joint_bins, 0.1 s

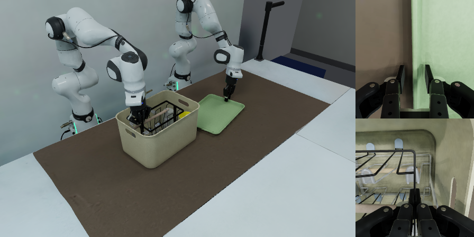R joints -4 -4 8 -120 5 117 0, 530 -344 187, 1 7 -100, 6 -100 -7, 4. L joints 6 -1 -11 -146 -23 147 6, 465 378 17, 5 -20 -98, 20 -96 21, 33. Camera 1403 -896 935, -61 55 -57, 67 75 0

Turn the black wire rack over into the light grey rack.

128 128 128 128 128 128 128 6 128 128 128 128 128 128 128 93
